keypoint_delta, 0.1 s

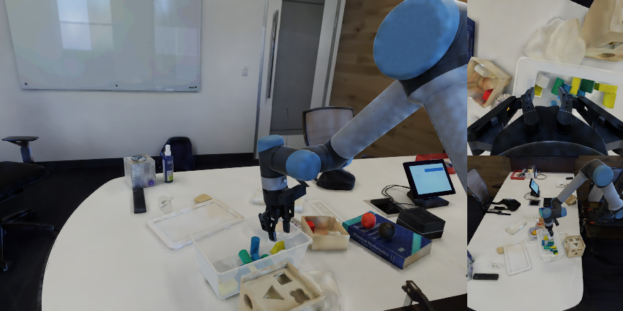R 173 525 783, 19 98 -6, -75 11 -65, 54. Camera 650, 2 34 94, 100 -6 0

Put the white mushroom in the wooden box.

R515538478514492512483507551
